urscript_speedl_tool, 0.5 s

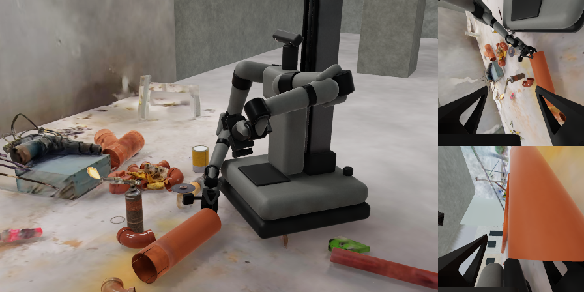R -37 872 1633, 0 8 -100, -13 99 8, 90. L 38 523 1470, -31 61 73, 30 79 -53, 89. Camera 974, 0 34 94, 100 0 0

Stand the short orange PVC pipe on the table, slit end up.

speedl(in_tool([0.001, -0.001, 0.002, 0.00, 0.00, 0.00]), a=5) # right
rq_move(1) # right
speedl(in_tool([0.000, 0.000, 0.000, 0.00, 0.00, 0.00]), a=5) # left
rq_move(0) # left
